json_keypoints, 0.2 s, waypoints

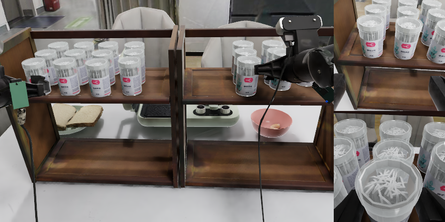R 407 -230 331, 90 8 -42, 9 -100 1, 49. L 265 301 354, 93 3 -37, 3 -100 1, 83. Camera -249 -31 604, 86 8 -50, 7 -100 -3
{"right": {"points": [299.0, -239.2, 381.6, 404.3, -195.0, 330.9, 410.6, -264.1, 331.3]}, "left": {"points": [153.9, 297.9, 398.2, 266.9, 249.8, 354.1, 263.6, 352.5, 353.4]}}

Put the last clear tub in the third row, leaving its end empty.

{"right": {"points": [297.2, -239.5, 372.0, 402.8, -200.3, 321.2, 408.0, -259.2, 321.0]}, "left": {"points": [154.7, 298.1, 399.5, 267.4, 250.2, 354.2, 264.1, 353.2, 354.2]}}
